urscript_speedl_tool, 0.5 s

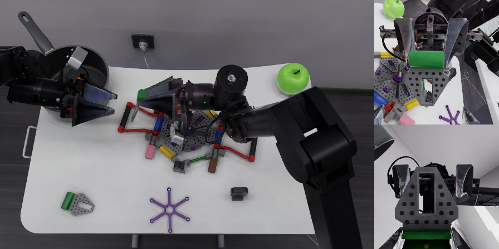R -80 666 372, -100 -4 -4, 6 -60 -80, 40. L -152 672 361, 98 20 -6, 8 -59 -80, 65. Camera 841, 1 91 42, 100 -2 0

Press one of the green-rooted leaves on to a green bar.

speedl(in_tool([0.003, 0.002, 0.000, -0.01, 0.01, 0.02]), a=5) # right
rq_move(255) # right
speedl(in_tool([0.001, 0.000, 0.000, 0.00, 0.00, 0.01]), a=5) # left
rq_move(62) # left
